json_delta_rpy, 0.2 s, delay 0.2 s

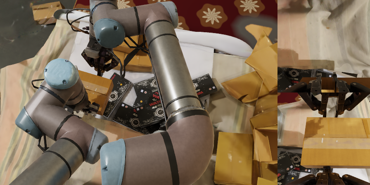R 588 140 255, -37 8 -93, 20 98 0, 0. L 454 177 252, 6 -1 -100, 20 98 0, 24. Camera 119 -44 1271, 38 4 -92, 11 -99 0

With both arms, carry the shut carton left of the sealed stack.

{"right": {"position": {"x": 5.3, "y": 0.7, "z": -4.6}, "rotation": {"roll": 0.0, "pitch": -0.2, "yaw": -2.8}}, "left": {"position": {"x": 8.1, "y": 7.0, "z": -5.2}, "rotation": {"roll": 0.2, "pitch": 0.0, "yaw": -3.1}, "grip": 0.28}}
